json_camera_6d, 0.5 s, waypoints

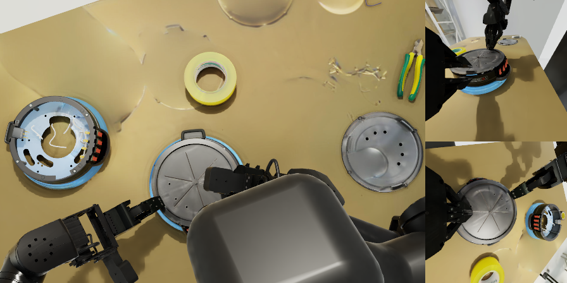R 33 102 1086, -46 6 89, 14 -98 14, 0. L -132 145 1081, 66 -25 71, -59 42 69, 24. Camera 1180, 0 -15 -99
{"right": {"position": [0.033, 0.102, 1.086], "rotation": [-0.878, -0.184, -0.443, 0.135, -0.981, 0.139], "gripper": 0.000}, "left": {"position": [-0.132, 0.145, 1.081], "rotation": [0.468, 0.874, -0.129, -0.590, 0.418, 0.691], "gripper": 0.024}}

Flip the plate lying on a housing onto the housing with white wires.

{"right": {"position": [0.033, 0.101, 1.086], "rotation": [-0.878, -0.184, -0.442, 0.135, -0.981, 0.140], "gripper": 0.000}, "left": {"position": [-0.127, 0.141, 1.082], "rotation": [0.470, 0.874, -0.128, -0.591, 0.418, 0.690], "gripper": 0.024}}
